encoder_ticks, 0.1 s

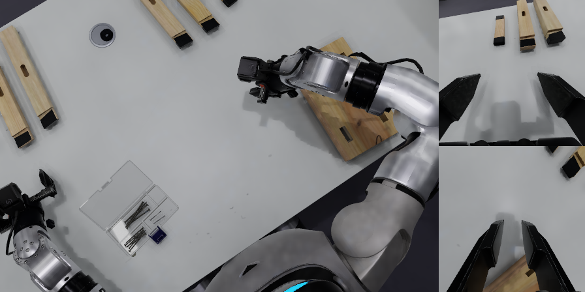R joints -53 -78 61 -7 67 51 14, 304 -211 69, 37 21 -90, 66 -74 10, 26. L joints -25 27 7 28 -5 30 -20, 415 278 32, 84 -1 -53, -8 -99 -10, 85. Camera 142 -9 773, 14 -10 -98, -58 -81 0
1450,1157,2746,1968,2810,2625,2209,26,1759,2359,2131,2367,1989,2385,1826,85

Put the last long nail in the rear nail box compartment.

1511,1088,2737,2015,2824,2542,2253,26,1759,2359,2131,2367,1989,2385,1826,85
